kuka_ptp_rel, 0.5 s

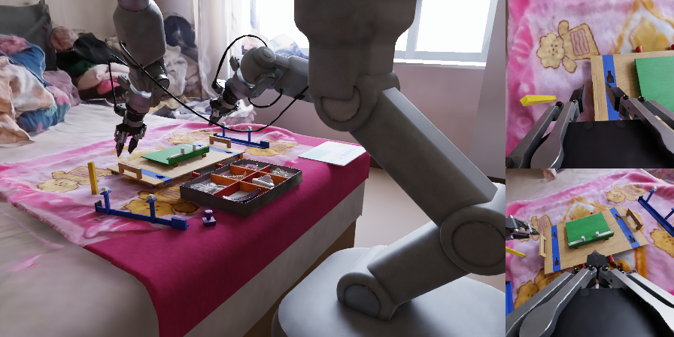R joints -54 90 -28 104 50 -19 86, 434 58 176, 72 -12 -68, -25 -96 -9, 0. L joints -28 -51 105 -83 -131 3 -28, 612 263 95, 50 1 -87, 2 -100 0, 37. Camera -461 948 466, 59 -73 -33, -78 -63 0

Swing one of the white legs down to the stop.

R: PTP_REL {A1 -0.96, A2 1.22, A3 0.72, A4 -1.29, A5 -1.66, A6 0.19, A7 -0.86}
L: GRIP(36.2)
